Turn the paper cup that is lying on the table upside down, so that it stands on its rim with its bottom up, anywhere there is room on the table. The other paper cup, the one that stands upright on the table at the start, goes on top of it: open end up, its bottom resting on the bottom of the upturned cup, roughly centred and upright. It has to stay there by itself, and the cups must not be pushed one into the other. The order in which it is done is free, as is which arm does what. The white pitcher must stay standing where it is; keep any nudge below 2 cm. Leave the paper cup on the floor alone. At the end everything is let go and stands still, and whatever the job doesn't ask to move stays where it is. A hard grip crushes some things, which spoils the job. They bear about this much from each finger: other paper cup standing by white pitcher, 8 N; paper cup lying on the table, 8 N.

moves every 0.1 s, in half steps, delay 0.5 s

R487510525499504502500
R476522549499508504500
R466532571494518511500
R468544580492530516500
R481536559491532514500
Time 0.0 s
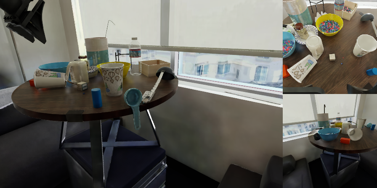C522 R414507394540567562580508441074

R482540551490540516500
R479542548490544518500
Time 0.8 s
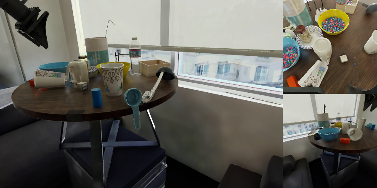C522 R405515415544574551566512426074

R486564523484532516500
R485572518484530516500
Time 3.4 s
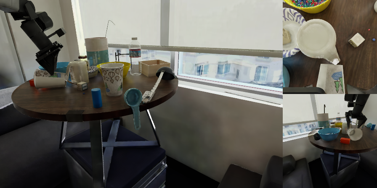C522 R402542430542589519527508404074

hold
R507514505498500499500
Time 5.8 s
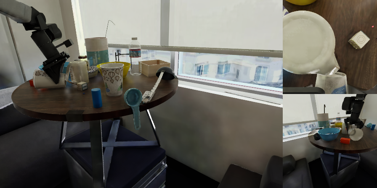C522 R406552430540591511523502403074

R501500503501500498492
R499500502501500498492
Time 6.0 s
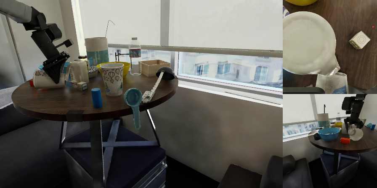C522 R406552430540591511523501403074

hold
hold
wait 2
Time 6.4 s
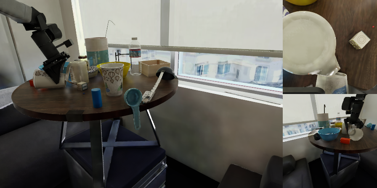C522 R406552430540591511523501403067

hold
hold
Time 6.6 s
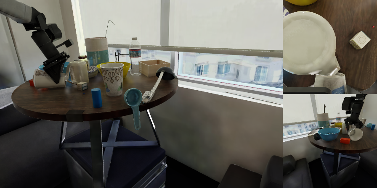C522 R406552430540591511523502403067

R503500497
hold
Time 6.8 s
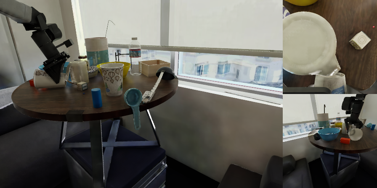C522 R406552430540591511523502403067

R501502498498500499495
R501502498498500499495
R501502498498500499495
R501502498498500499509
hold
R492474493503498497500
R486446486506496494500
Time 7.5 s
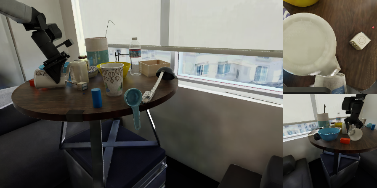C522 R406552430540591511523502403066

R481434483516490484500
R476422483526482473500
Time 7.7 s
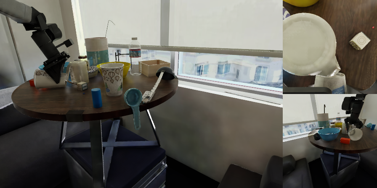C522 R406552430540591511523502403066

R480416491537478467500
R489418507546478461500
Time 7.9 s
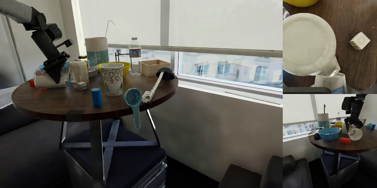C522 R407552430541591511523501403066

R499422515548480460500
R503424516549482458500
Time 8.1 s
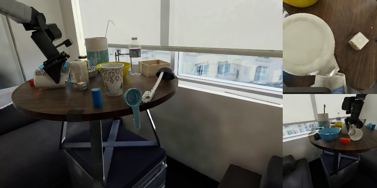C522 R405550427543589512524501403066

R505418515548484455500
R506412513550484454500
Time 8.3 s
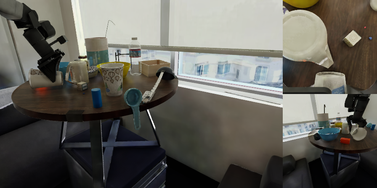C522 R402546424549585520530505405066

R509404510550488454500
R515400505550490454500
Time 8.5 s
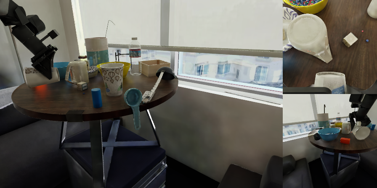C522 R402543423554580528534510406066

R523396502549494452500
R528396499547498451500
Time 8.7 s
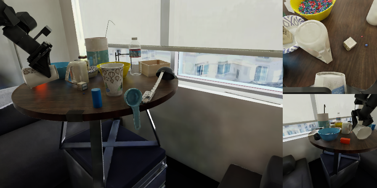C522 R401540422561569539540515410066

R538398494541504449500
R545398493540510448500
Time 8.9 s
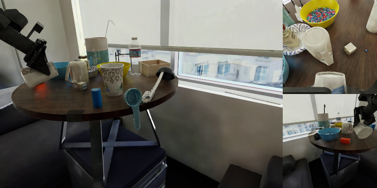C522 R401537421565561545544519412066

R557410488531518449500
R567418485524524449500
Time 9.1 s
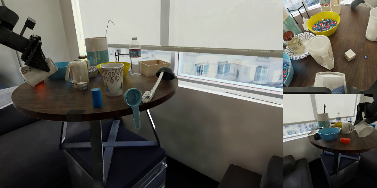C522 R403531419571546553548523415066

R571440485513530452500
R572470483501534454500
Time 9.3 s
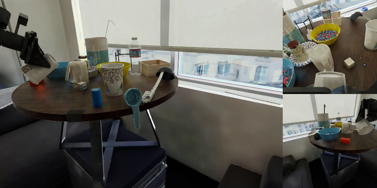C522 R406527419576534555550524417066

R562506482491536461500
R553526481485534465500
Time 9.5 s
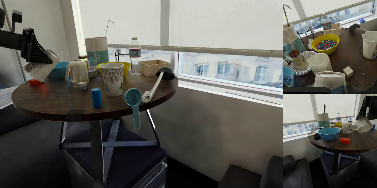C522 R408524418580524555550523417066

R538534482490526473500
R526536481498518482500
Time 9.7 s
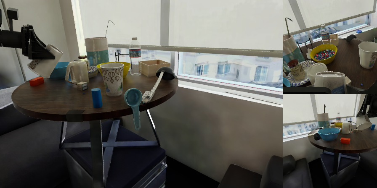C522 R413519418586512551548521415066

R514522486505510487500
R508512490509504493500
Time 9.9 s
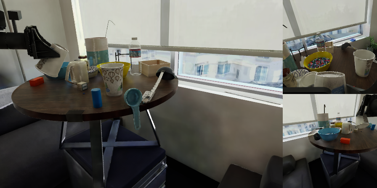C522 R418522418590505543542513410066

R505506493508500494500
R502508494508500496500
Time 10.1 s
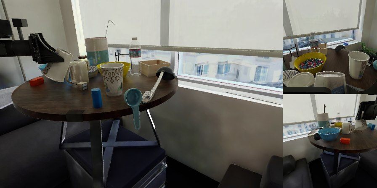C522 R421528418593501536536504407066

R501508496506500496500
R501512496
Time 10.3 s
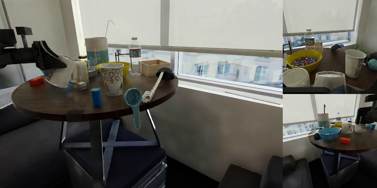C522 R422533416595499532532501405066

R492510493
R484510492
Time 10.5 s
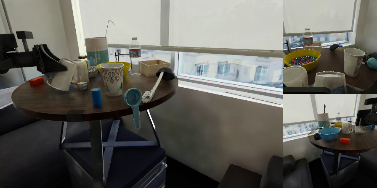C522 R423534416595498532532503405066

R474510489494496500500
R469512487494496500500
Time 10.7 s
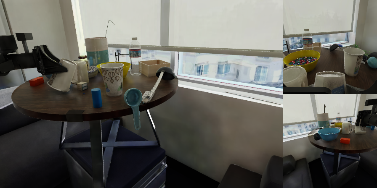C522 R423535416595496530531506405066

R462512487492496499500
R460514486489498500500
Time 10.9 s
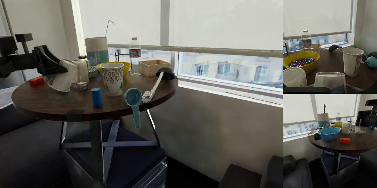C522 R423535416595494530530507405066

R462514487489498500500
R467512486489498500500
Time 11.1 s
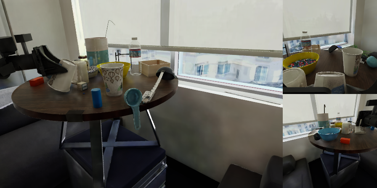C522 R423535415595494530530508405066

R471512486492498499500
R481508487492498499500
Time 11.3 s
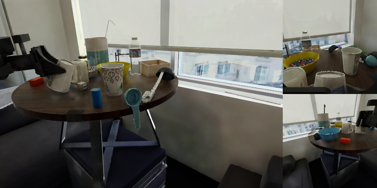C522 R420535414595494530530509405066

R483508488492498499500
R482506490494498500500
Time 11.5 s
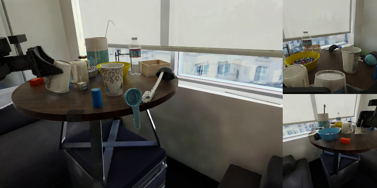C522 R418535414595494530530508405066

R479506488494498500500
R479506488494498500500
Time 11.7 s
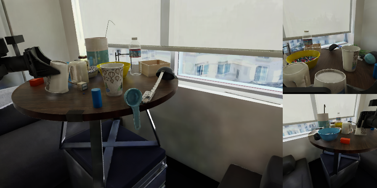C522 R415536413595494530531507405066

R484504490494500498500
R490502492
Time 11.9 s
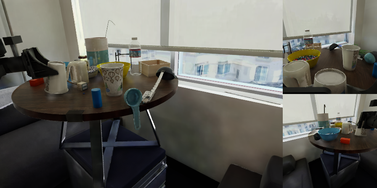C522 R414536413595494531531507405066

R496500494
R495500496
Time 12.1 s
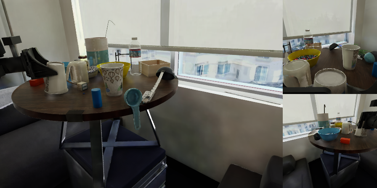C522 R413537413595495531531507405066

R495500496
R495500496
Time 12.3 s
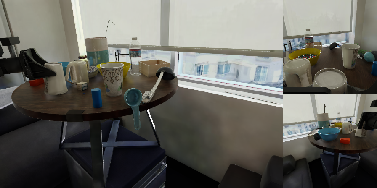C522 R412537412595495531531506405066

hold
hold
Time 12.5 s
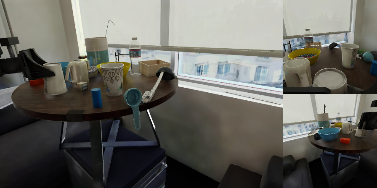C522 R412537412595494530531506405066

hold
hold
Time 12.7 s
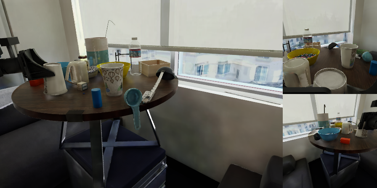C522 R412537411595495530530505405066

R499498502500498500514
R499498502500498500509
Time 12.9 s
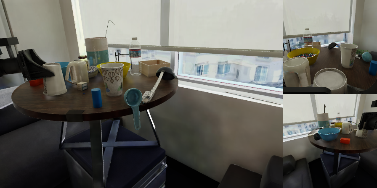C522 R412538411595495530530505405066

R499498502500498500506
R501496504
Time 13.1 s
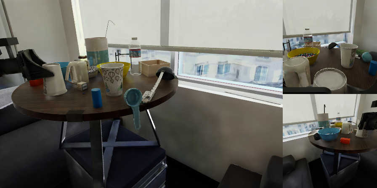C522 R411538411595495530530504405066

R501496504
R501496504
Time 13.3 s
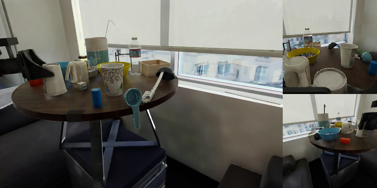C522 R411538411595495530530504405072

R501496504
R501494503
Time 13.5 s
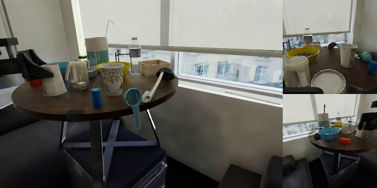C522 R411538411595495530530504405075

R494480504506498500500
R489466507513496500500
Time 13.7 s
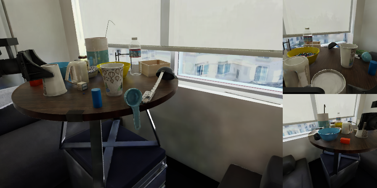C522 R411538411595495530531503405074

R471458503515492501500
R454458499513486500500
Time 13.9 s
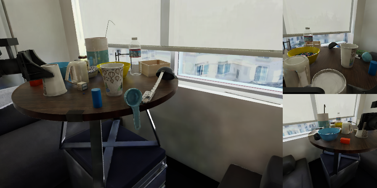C522 R411538411595495531531503405074

R434470487508478501500
R424480480504476501500
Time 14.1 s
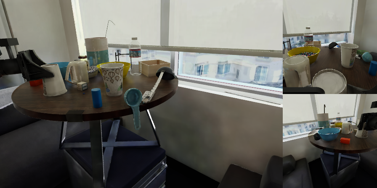C522 R411538411595495531531503405074

R432482472511478506500
R441480469519480511500
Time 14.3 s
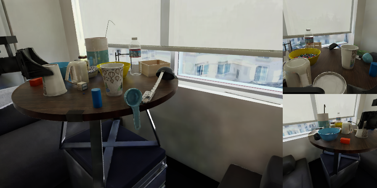C522 R409533412594493533534508406074

R483478458528482518500
R517478453532482524500
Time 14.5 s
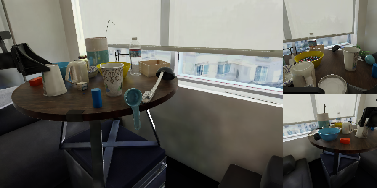C522 R403530411592493539540509409074

R549484458524484523500
R565496466515486522500
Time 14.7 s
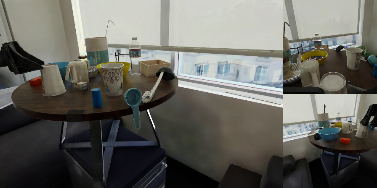C522 R398529409589492545545510411074

R566512477502484518500
R564532482490484516500
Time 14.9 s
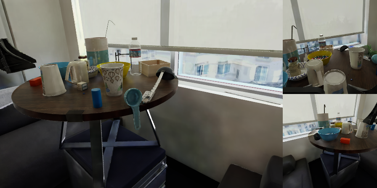C522 R395526406587492549550517415074

R564542487484484516500
R563544490482486515500
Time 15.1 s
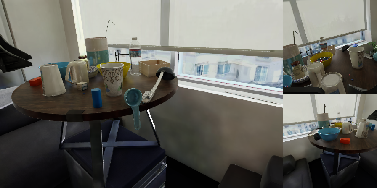C522 R399521400586492550550530419074

R566542494480490514500
R568534499481492512500
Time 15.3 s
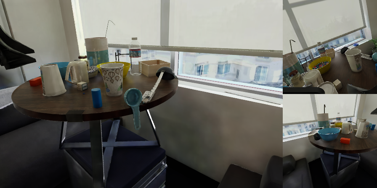C522 R408518396586492550549537421074

R571524504484494509500
R573530509480498508500
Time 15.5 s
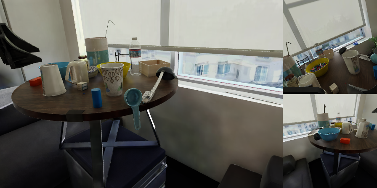C522 R415520393586496550548536420074

R574538511476502507500
R574540513473504503500
